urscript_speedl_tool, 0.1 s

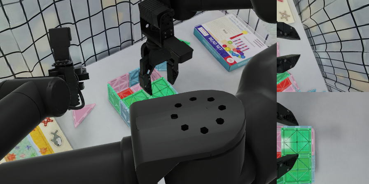R 60 788 666, 10 98 -16, -84 -1 -54, 74. L -188 712 657, -12 64 76, 99 0 16, 40. Camera 872, 0 77 64, 100 0 0

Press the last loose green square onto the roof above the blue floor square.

speedl(in_tool([-0.005, -0.002, -0.005, 0.00, -0.03, 0.00]), a=5) # right
rq_move(105) # right
speedl(in_tool([0.000, 0.000, 0.000, 0.00, 0.00, 0.00]), a=5) # left
rq_move(161) # left
